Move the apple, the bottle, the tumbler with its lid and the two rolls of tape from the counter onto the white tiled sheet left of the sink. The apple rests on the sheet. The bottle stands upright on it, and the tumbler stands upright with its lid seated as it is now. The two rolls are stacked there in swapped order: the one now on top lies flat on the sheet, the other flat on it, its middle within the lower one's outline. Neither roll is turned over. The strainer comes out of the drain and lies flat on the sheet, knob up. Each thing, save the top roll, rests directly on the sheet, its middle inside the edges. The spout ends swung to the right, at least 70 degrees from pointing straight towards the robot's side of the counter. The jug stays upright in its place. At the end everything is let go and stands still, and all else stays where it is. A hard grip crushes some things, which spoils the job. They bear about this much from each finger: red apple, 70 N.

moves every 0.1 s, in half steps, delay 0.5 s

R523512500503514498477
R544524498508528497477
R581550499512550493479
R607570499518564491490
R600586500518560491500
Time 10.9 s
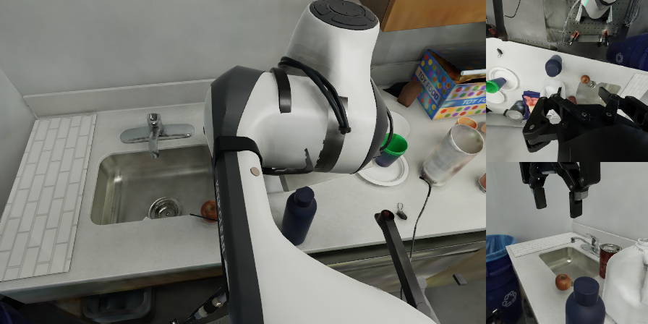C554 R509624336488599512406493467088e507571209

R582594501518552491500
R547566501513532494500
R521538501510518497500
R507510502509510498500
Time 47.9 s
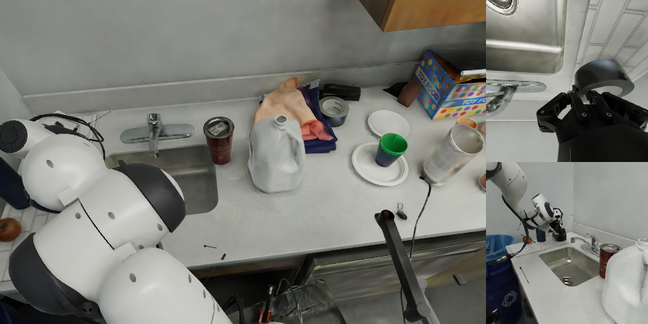C554 R364691405487582555402500478025e448594294

R492494499506496501490
R492494499506496501490
R492494499506496501490
R492494499506496501490
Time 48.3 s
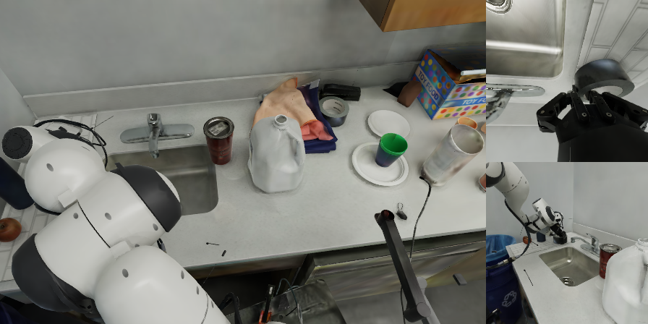C554 R364695407487582557402500478025e446597295

R492494499506496501490
R492494499504496502490
R494494499
R498496501
R501494502
R501494502
R500494500
R500494500
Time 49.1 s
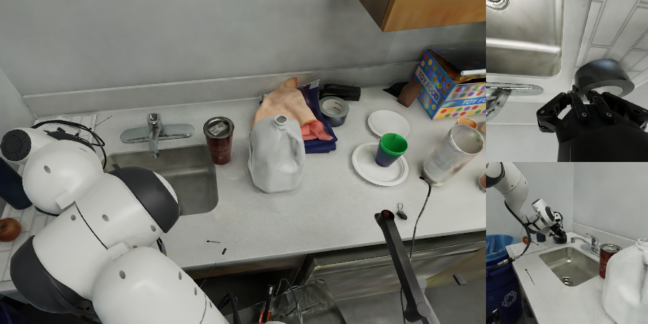C554 R363695407487581558403501477025e446597295

R500496500
R503496500
R503496500
R502498499
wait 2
R503498498501500502527
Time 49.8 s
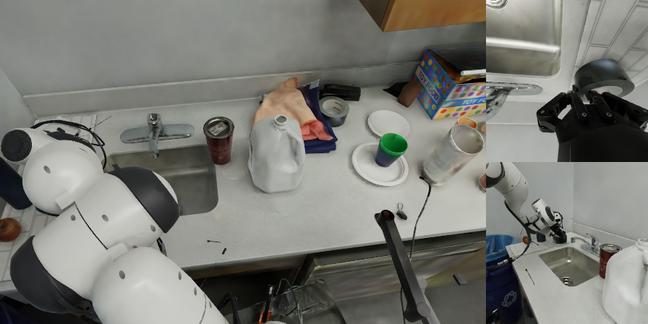C554 R362695407486580558403500476025e446597295

R503496498501500502527
R505498496500502500527
R508500494499502498518
R510482477499502498509
R514462463
R537436450499504496500
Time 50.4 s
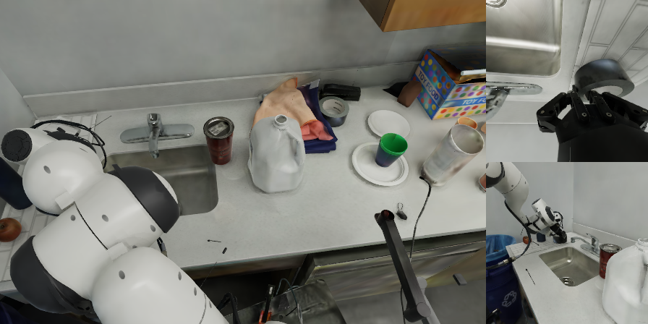C554 R362694407485580558403500476030e446597295

R563420437499506496500
R614410440498510491500
R654408446498514488500
R690414459496518488500
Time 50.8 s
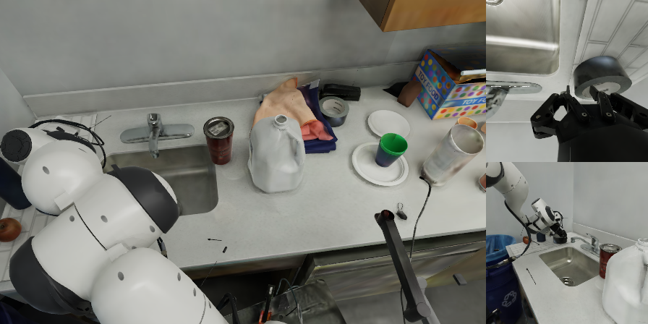C554 R362693408485579559403499476052e446597295

R705420465493520488500
R710430471488520489500
R707436474486516488500
R706444479484512490500
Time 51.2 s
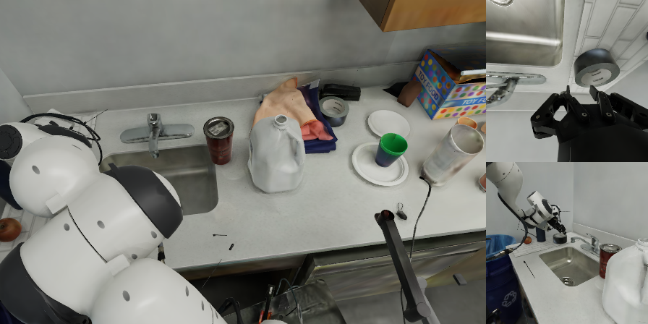C554 R366680405485577562403499478052e450588289

R703452482481510492500
R699466487479508496500
R696476490479508499500
R694486494478506502500
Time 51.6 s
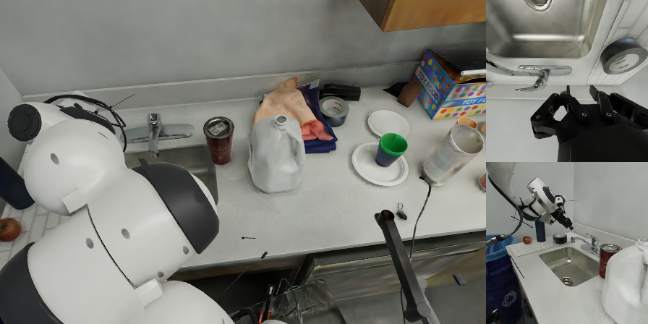C554 R389667406493577564401502487052e461576282

R690492495480504503500
R686496496479502506500
R681498496481500508500
R678500496483500508500
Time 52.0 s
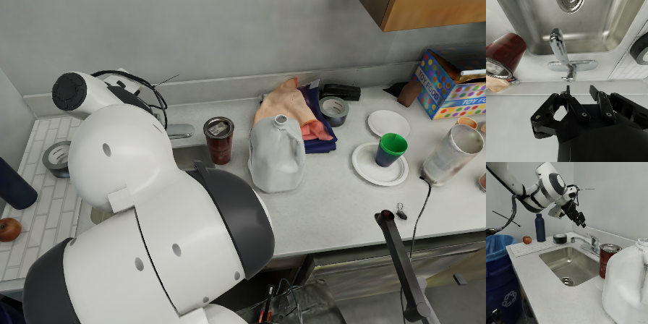C554 R422656410500579561400503496052e475569276

R676500496485498510500
R673502495486498511500
R668502496487496513500
R666502500490496513500
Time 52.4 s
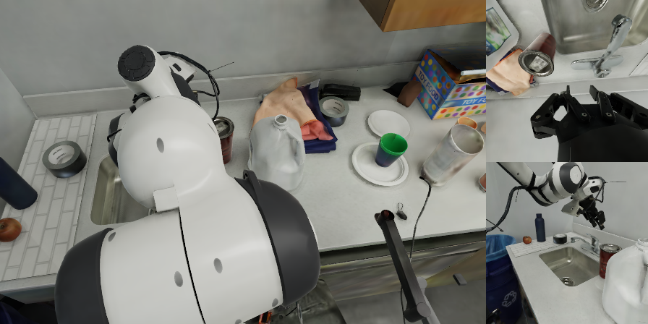C554 R452653415500583555400499501052e484566273

R665500505491496515500
R664508510494496515500
R663514516497496512500
R663526519500496510500
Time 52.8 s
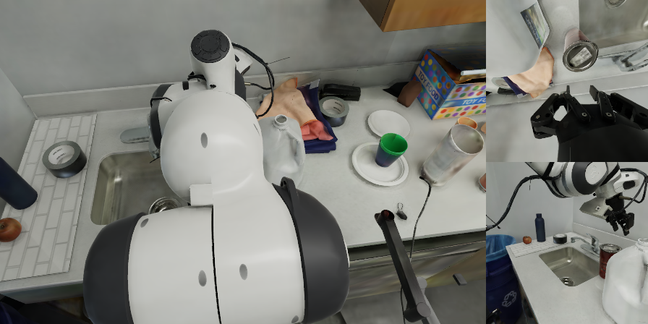C554 R483652419498585552400494505052e489566273

R661534523503496510500
R655550528506498508500
R653562534509500505500
R644582549510504500500
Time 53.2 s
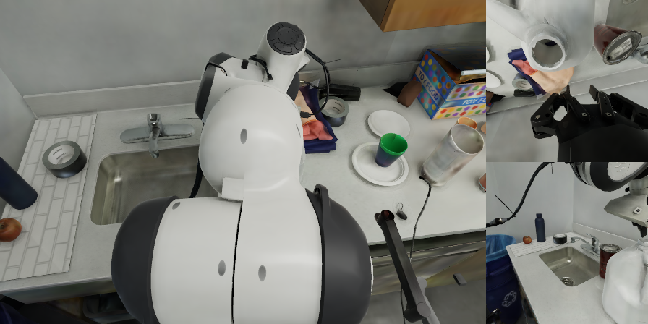C554 R512650419494585552401488508052e494566275

R637596563509506495500
R633602583507508489500
R634606598505512483500
R624606611499514480500
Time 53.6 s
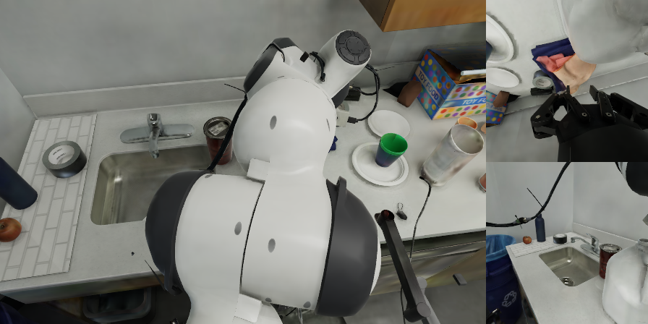C554 R541653421493583555402484512052e498570283

R615604618494516479500
R588600614493514485500
R569596606492512486500
R543572576494506492500
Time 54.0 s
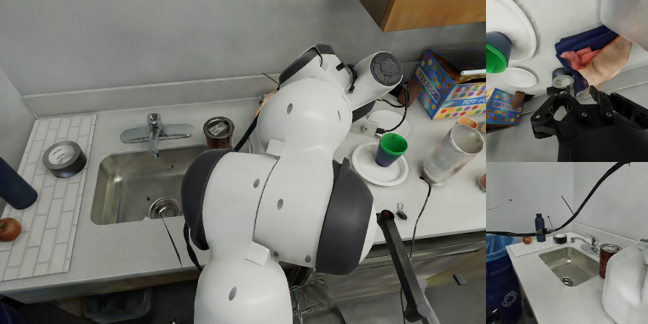C554 R564664426500581558403487518052e503578296

R524548550
R511526527
R504512512
R501508504498498504500
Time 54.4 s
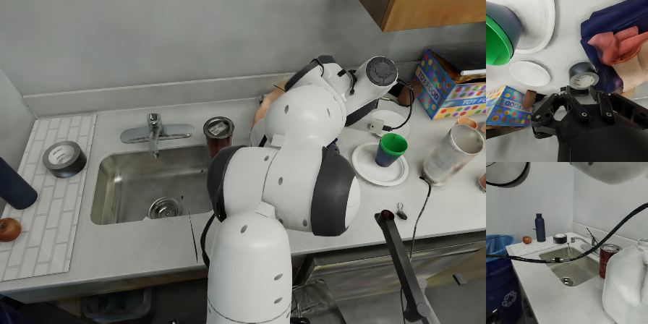C554 R581677439513582555404497527052e507595311

R499512498497498505500
R498516497495498507500
R496520495495498507500
R495520497495498507500
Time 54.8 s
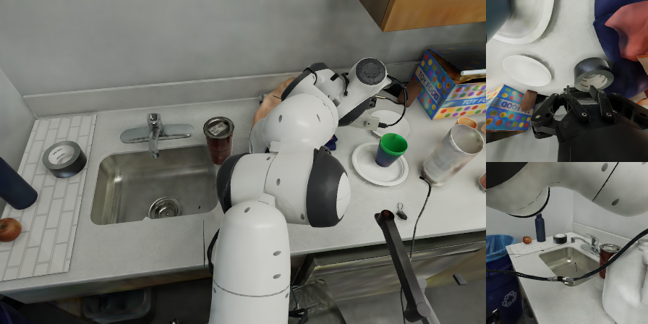C554 R585684447518582554404502529052e509606318

R495520497495498507500
R495520497495498507500
R495520497495498507500
R493522495495498507500
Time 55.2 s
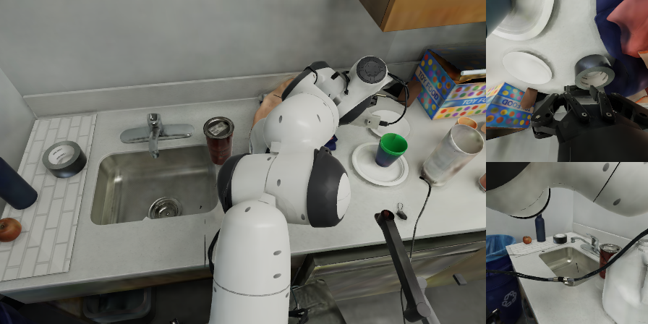C554 R585682447519581555404502529052e509606318

R496518495497498505500
R498512497
R496508501
R494506502
R493504501
R493506501
R494506499
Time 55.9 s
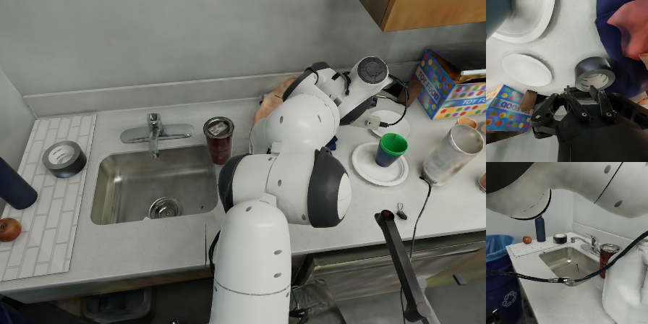C554 R586684447517583554404501529052e509607318

R494506499
R494506499
R494506499
R494506499
R496504501
R496502501
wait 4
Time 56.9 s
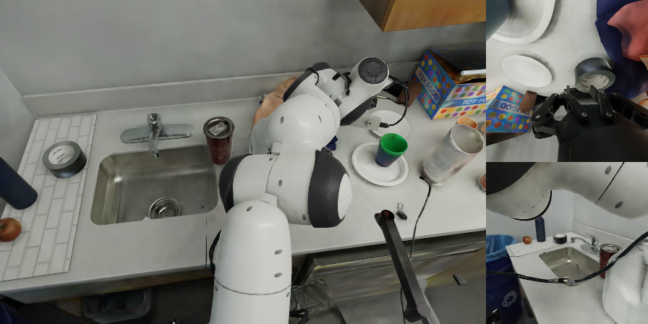C554 R585685447517583553404501529052e510607318

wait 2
R502522512
R505542522
R508556529
R513562536
R515552534
R513540533
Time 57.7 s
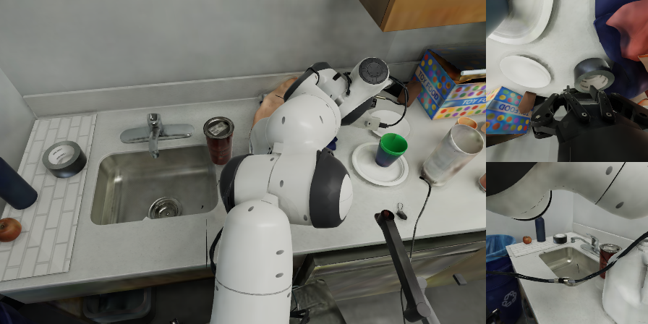C554 R585685447516583553404500529052e510608319

R508522527
R505510519
R503500513
R499498508
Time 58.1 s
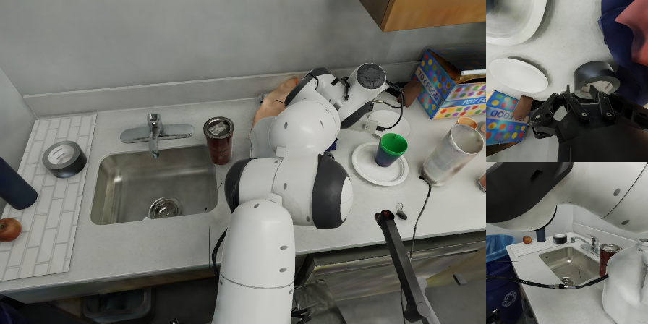C554 R585692449515583553404500527052e512613320

R499498506
hold
hold
hold
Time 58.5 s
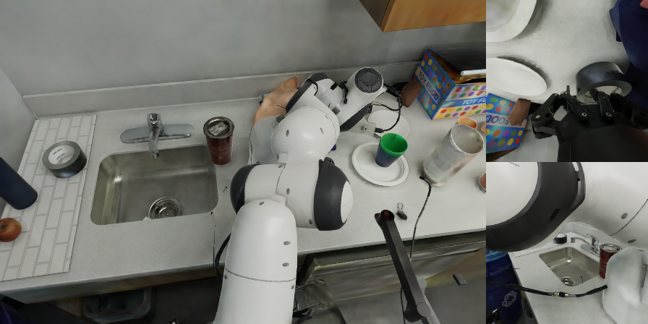C554 R587697452515583553404500527052e514619322

hold
hold
hold
hold
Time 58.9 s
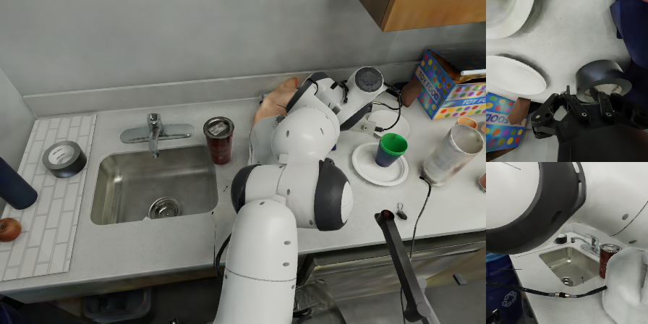C554 R587696453515583554404500527052e514620322

hold
hold
hold
R502500499500500500460
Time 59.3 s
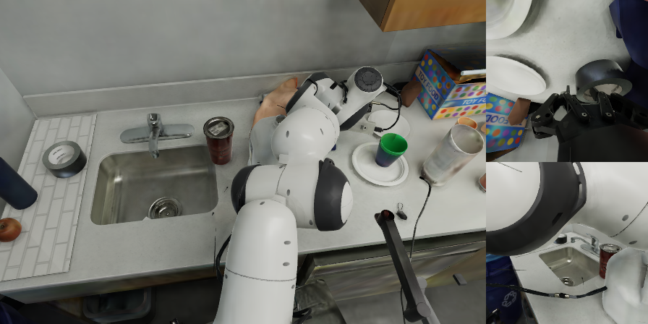C554 R587696453515583554404500528052e514620322

R502500499500500500460
R502500499500500500460
R502500499500500500461
R502500499500500500471
R502500499500500500476
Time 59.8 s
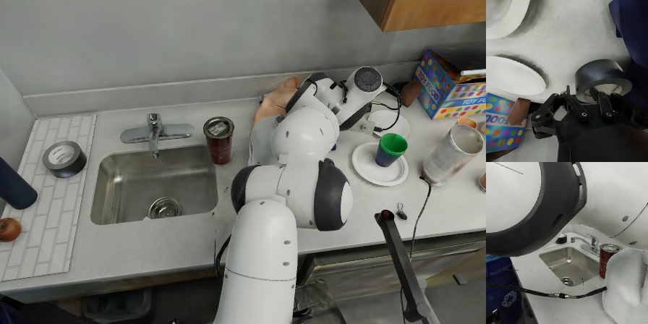C554 R586696453516583554404500528052e514620322

R502500499500500500476
R517488492500500500476
R533476487
R554450475
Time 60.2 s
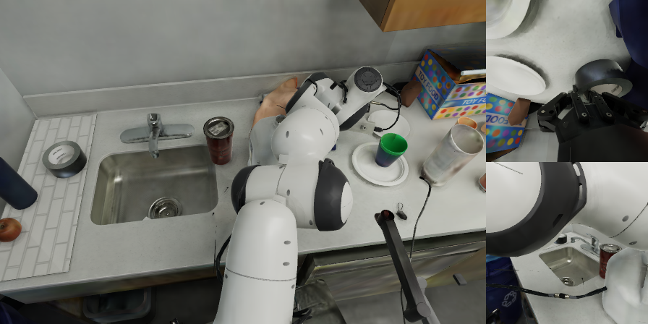C554 R587696453516583554404500528024e515620322

R569422468500502500490
R565402451
R551392436
R516396414
R482406391498494501490
R431414378500492503490
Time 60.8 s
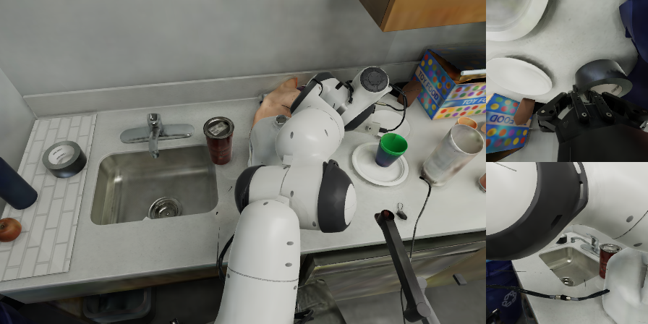C554 R592695451516583553405500530024e517619321

R391418372500492503490
R345422383501492502490
R316426394500490500490
R297426421500490500490
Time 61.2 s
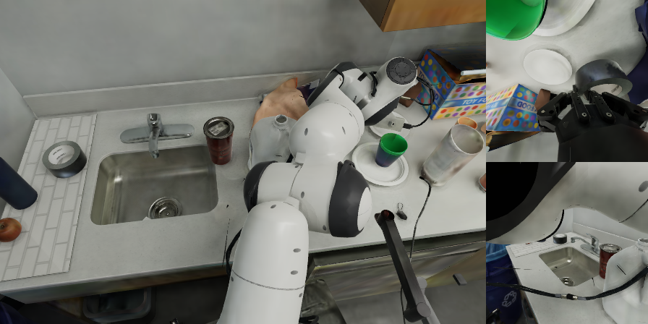C554 R603684445518583553405501532024e520614319

R294422444501490502490
R302412473501490502490
R314402494504488502490
R317408505504486502490
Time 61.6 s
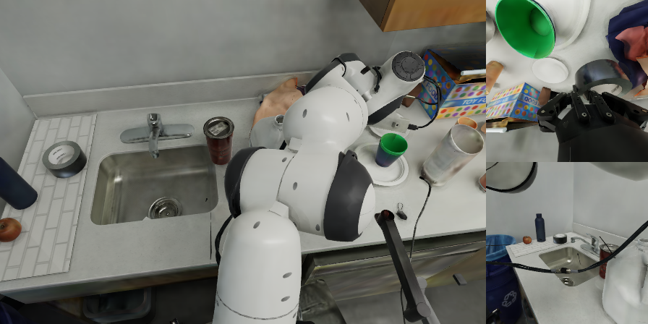C554 R593671432516583553404500529024e511593309

R316422506504484502490
R308446497502482503490
R302464489501480504490
R299476479501480504490
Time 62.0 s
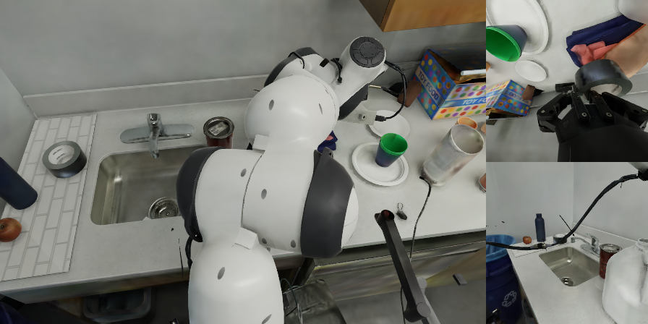C554 R567662429513584553403501523024e499580298

R298482471501480504490
R296486465502480503490
R295488464502478503490
R296488463505478503490
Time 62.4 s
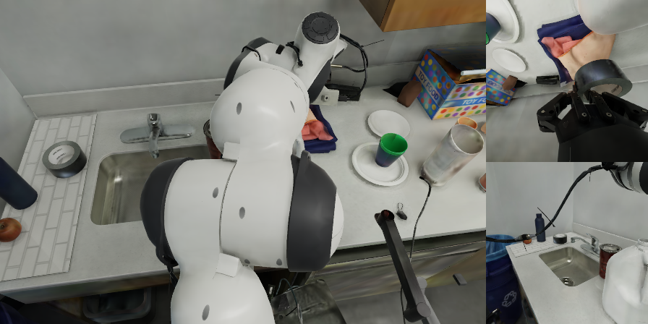C554 R536649434509583555401502514024e492574291

R298486464507480505490
R299486463507482505490
R299486463507482505490
R299488463507482505490
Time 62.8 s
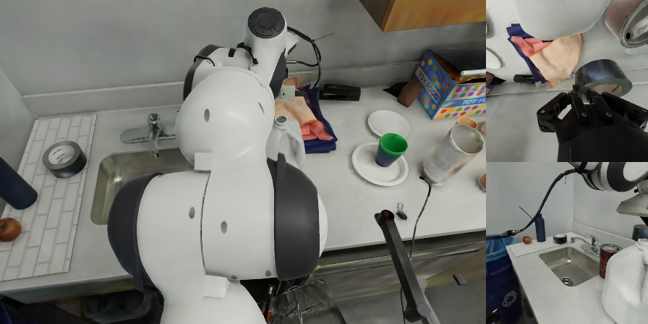C554 R505648434503584554400502503024e486571286

R302488463507482505490
R302492463505484503490
R305494466507486502490
R304502469507488502490
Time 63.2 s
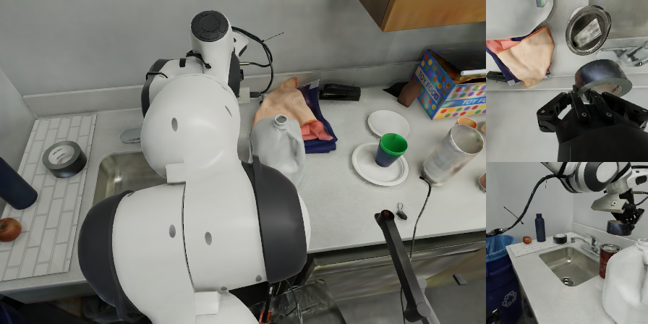C554 R474649431498585553400501493024e482570282

R302514473505488503490
R304526475505488503490
R305534476505490503490
R306540475506492501490
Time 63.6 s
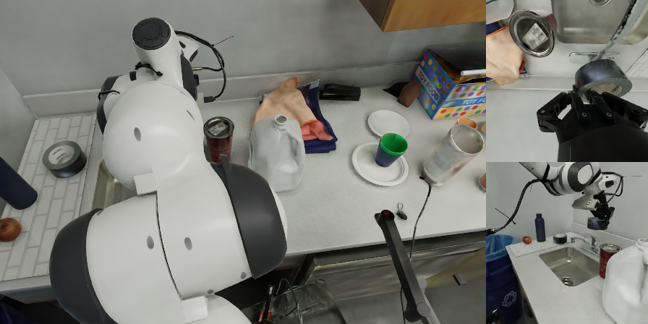C554 R444649425492585553401501484024e476570280

R305542474507492502490
R310544473507492502490
R315546473505494503490
R335550478504494502490
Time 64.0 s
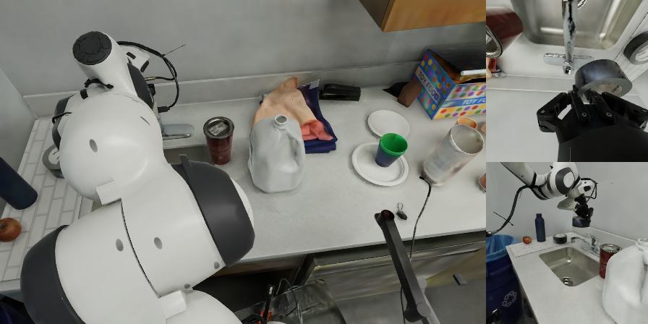C554 R415653419488584552402500478024e468573281

R350554481
R384560490
R411564494
R446560500
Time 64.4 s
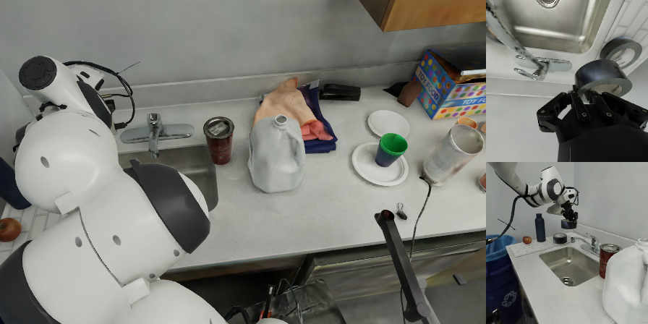C554 R387661413486584552403500474024e457580283

R467552503
R478532505
R481516505507498505490
R482500504507498505490
